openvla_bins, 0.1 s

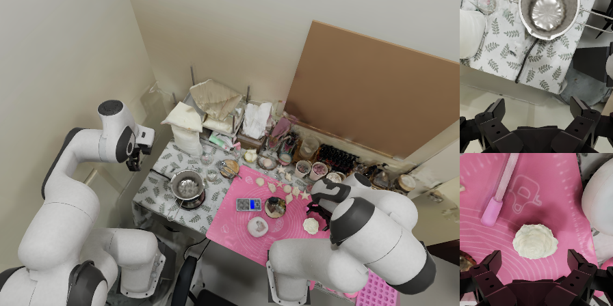R 384 304 1188, -28 64 72, 66 67 -34, 85. L -349 22 1047, -3 47 88, -7 88 -47, 85. Camera 1244, 2 -46 -89

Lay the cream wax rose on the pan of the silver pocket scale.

127 129 130 128 128 128 255 128 128 128 128 128 128 255
